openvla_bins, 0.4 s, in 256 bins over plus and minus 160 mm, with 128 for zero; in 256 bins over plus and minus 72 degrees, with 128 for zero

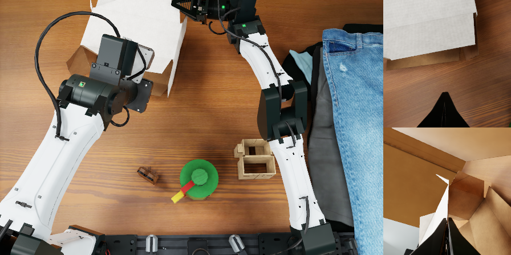R -43 -327 854, -99 -14 4, 5 -4 100, 2. L -127 -91 737, 10 -19 98, 94 34 -4, 0. Camera 866, 2 -32 -95

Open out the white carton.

128 128 128 128 128 128 0 128 136 136 122 127 127 0
